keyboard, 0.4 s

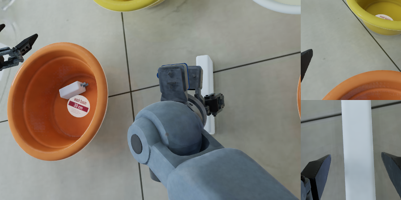R -135 672 131, 0 94 35, 100 1 -1, 59. L -496 481 274, 29 57 76, 93 1 -37, 101. Camera 716, -36 92 18, 93 37 0

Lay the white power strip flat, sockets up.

R> w1 x1
